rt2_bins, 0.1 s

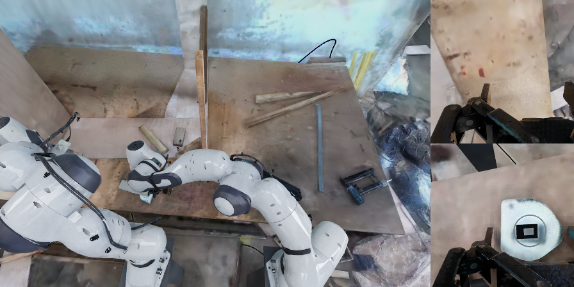R 269 382 13, -26 4 -97, 18 98 -1, 86. L 274 728 213, -1 0 -100, -98 18 1, 88. Camera -116 17 1141, 54 3 -84, 8 -100 1

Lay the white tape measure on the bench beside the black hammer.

0 131 125 137 128 128 128 6 128 128 128 128 128 128 0
